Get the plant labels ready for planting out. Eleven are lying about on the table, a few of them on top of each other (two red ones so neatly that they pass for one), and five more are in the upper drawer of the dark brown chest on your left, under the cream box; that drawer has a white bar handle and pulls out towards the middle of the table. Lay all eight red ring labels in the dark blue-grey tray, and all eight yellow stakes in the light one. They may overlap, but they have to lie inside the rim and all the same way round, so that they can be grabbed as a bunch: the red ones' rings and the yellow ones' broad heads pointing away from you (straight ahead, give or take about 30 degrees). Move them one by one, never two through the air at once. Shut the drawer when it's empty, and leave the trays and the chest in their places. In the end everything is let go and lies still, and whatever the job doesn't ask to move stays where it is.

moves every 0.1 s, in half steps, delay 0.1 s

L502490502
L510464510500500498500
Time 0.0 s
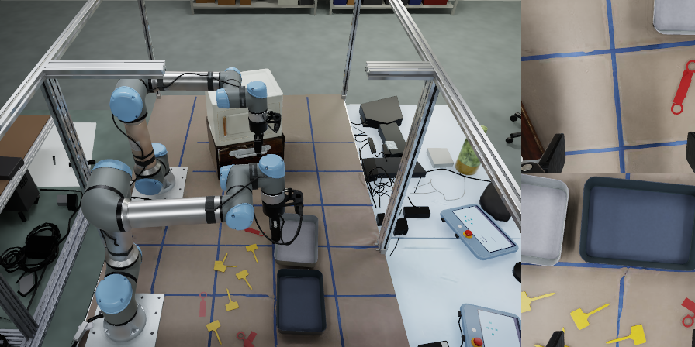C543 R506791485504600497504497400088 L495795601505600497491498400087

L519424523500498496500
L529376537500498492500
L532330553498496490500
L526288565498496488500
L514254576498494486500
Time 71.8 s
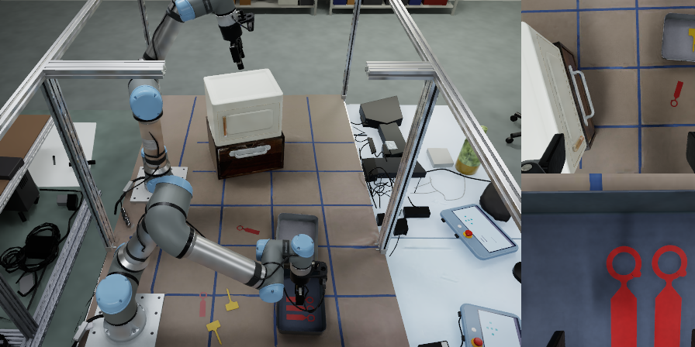C543 R531867473500600500495500400087 L478706625526597500498500400087

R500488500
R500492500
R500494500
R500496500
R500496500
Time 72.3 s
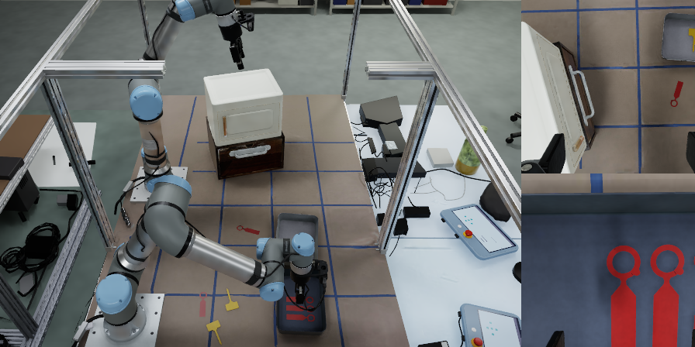C543 R531865473499600500495500400088 L478706625526597500498500400087

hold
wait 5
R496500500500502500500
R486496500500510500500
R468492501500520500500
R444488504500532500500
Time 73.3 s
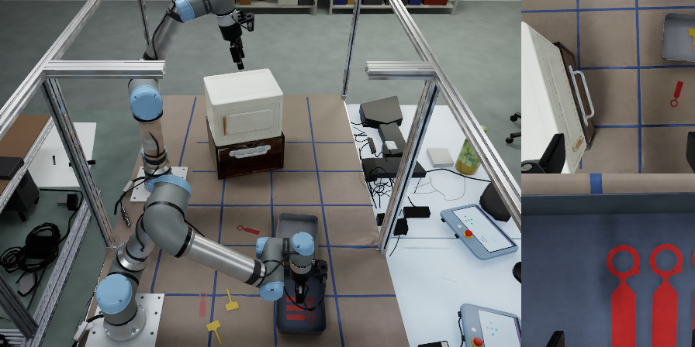C543 R530864473500600500493500400088 L478706625526597500498500400087

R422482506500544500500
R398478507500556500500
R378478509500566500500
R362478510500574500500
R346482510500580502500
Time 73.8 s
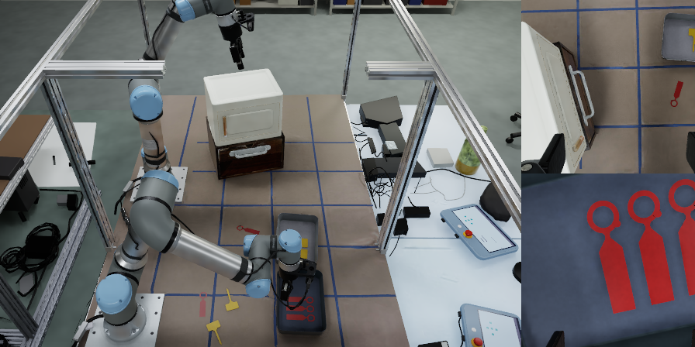C543 R518862474500600501470501405088 L478706625526597500498500400087

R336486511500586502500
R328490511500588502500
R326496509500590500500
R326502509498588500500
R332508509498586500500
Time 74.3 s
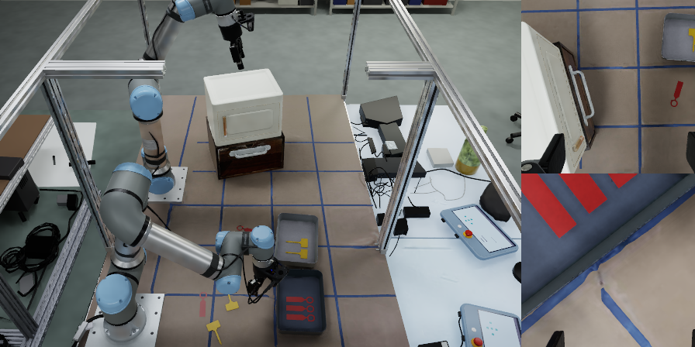C543 R494859475500600501432500427088 L478706625526597500498500400087

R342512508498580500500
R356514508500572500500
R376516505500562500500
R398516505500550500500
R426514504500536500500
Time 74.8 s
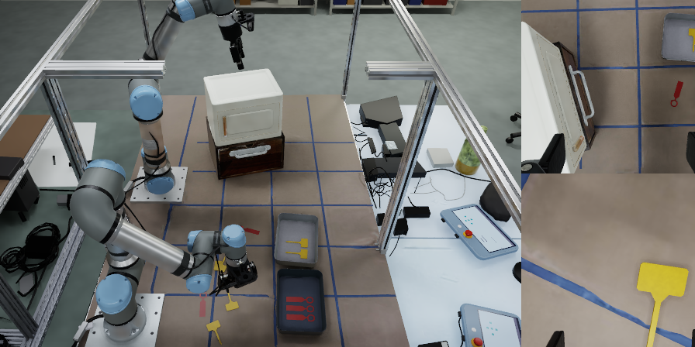C543 R471860477500600500409500459088 L478706625526597500498500400087

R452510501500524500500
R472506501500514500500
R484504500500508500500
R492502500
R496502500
